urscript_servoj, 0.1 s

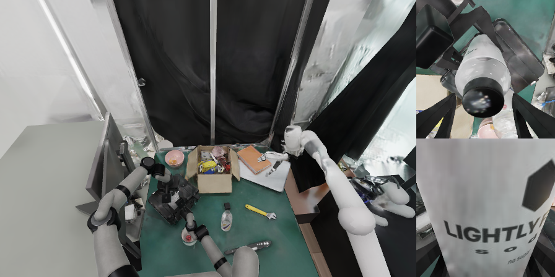R joints 16 8 -32 -108 -8 8 -12, 481 114 210, 75 66 -12, 66 -75 0, 66. L joints -78 28 -69 -65 -25 -63 -67, 480 113 334, -1 2 -100, 2 100 2, 57. Camera -60 -65 1280, 69 -4 -72, -8 -100 -2
servoj([0.2804, 0.1367, -0.5541, -1.8900, -0.1442, 0.1447, -0.2056]) # right
rq_move(68) # right
servoj([-1.3582, 0.4951, -1.2058, -1.1355, -0.4422, -1.0918, -1.1769]) # left
rq_move(93) # left

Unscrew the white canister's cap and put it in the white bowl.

rq_move(102) # right
servoj([-1.3528, 0.5016, -1.2039, -1.1533, -0.4643, -1.0850, -1.1546]) # left
rq_move(170) # left
